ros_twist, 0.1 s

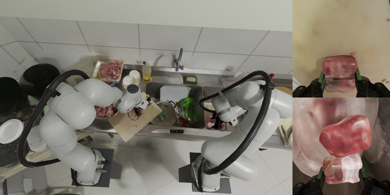R 331 -509 190, -4 25 -97, -100 5 5, 67. L 358 100 321, 0 0 -100, -92 -38 0, 58. Camera -113 -3 1473, 46 3 -89, 4 -100 -1

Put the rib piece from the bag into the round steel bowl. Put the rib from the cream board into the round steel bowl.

right_twist: {linear: {x: 0.001, y: 0.001, z: 0.026}, angular: {x: 0.01, y: 0.05, z: 0.01}}
right_gripper: {position: 0.067}
left_twist: {linear: {x: 0.001, y: 0.006, z: 0.043}, angular: {x: 0.00, y: 0.00, z: 0.00}}
left_gripper: {position: 0.057}
